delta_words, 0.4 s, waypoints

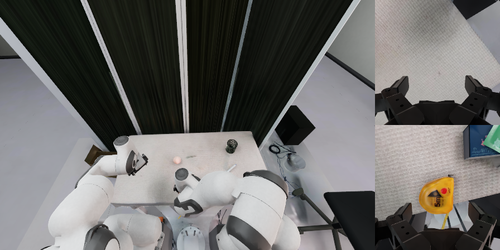R -38 1039 286, 2 100 0, 97 -2 -23, 85. L -332 904 401, 0 100 0, -66 0 -75, 85. Camera 1119, -2 76 65, 100 2 0

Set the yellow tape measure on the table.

R left 9 down 15 near 1 ccw 2 tipleft 1 open 1 L right 0 open 1
